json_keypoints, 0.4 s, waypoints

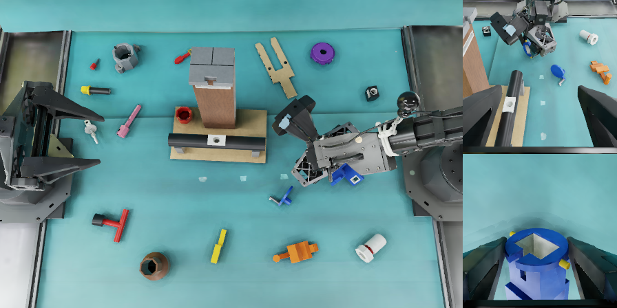R 42 -198 31, 23 -23 -95, 59 -74 32, 46. L -1 209 300, -1 -97 -23, -100 1 0, 60. Camera -158 -3 784, 26 2 -96, 0 -100 -2
{"right": {"points": [14.1, -170.7, 144.5, 22.1, -173.7, 20.4, 61.0, -222.4, 41.5]}, "left": {"points": [0.2, 326.2, 327.3, -40.5, 209.6, 300.0, 39.3, 209.1, 300.2]}}

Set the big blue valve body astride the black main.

{"right": {"points": [-10.3, -144.9, 236.9, 43.2, -122.4, 131.4, 54.7, -138.1, 135.8]}, "left": {"points": [0.3, 326.2, 327.4, -40.4, 209.7, 300.0, 39.2, 209.0, 300.2]}}
